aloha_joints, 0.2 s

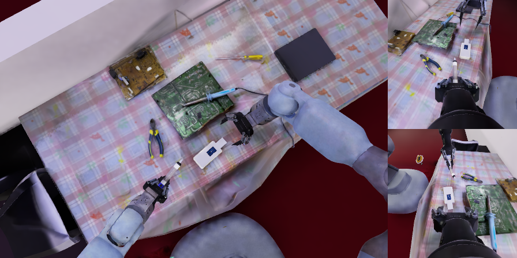R joints 28 32 -87 68 43 11 -60, 502 -302 88, 1 54 -84, 100 2 3, 85. L joints -31 -60 94 -95 -82 26 3, 477 -22 54, 18 -47 -87, -94 -35 -1, 19. Camera 481 -135 1089, 10 -7 -99, -52 -86 1
[-0.540, -1.042, 1.642, -1.653, -1.439, 0.450, 0.047, 0.18, 0.496, 0.562, -1.526, 1.192, 0.745, 0.184, -1.045, 0.82]

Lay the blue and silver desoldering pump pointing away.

[-0.519, -0.995, 1.605, -1.711, -1.552, 0.472, -0.109, 0.00, 0.476, 0.512, -1.517, 1.166, 0.789, 0.154, -0.983, 0.82]
